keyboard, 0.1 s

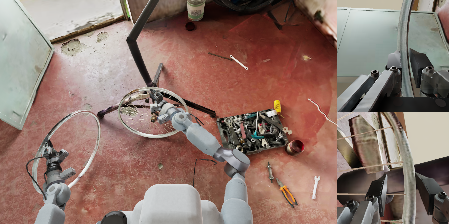R -180 1204 707, -59 22 78, 3 -96 29, 38. L -681 1069 371, -42 6 90, 8 100 -3, 13. Camera 1634, -6 90 43, 100 6 0

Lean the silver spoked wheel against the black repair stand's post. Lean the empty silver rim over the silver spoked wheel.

R> d8 r3 s10 L> d24 w10 e4 x13
